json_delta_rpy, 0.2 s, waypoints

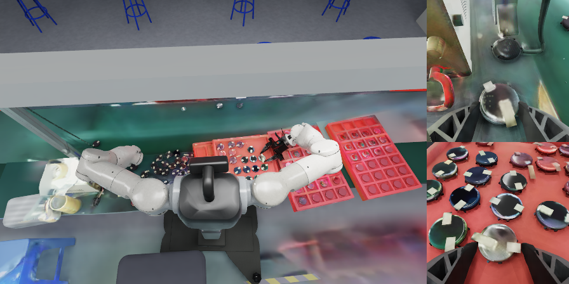R 301 -328 80, -21 67 -71, 95 30 0, 52. L 323 578 11, 12 70 -71, 98 -17 0, 39. Camera -195 0 1253, 46 -3 -89, -6 -100 0

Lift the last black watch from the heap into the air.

{"right": {"position": {"x": -0.1, "y": 0.2, "z": 3.4}, "rotation": {"roll": 0.1, "pitch": 0.0, "yaw": 0.1}}, "left": {"position": {"x": -0.3, "y": 0.4, "z": 5.6}, "grip": 0.00}}
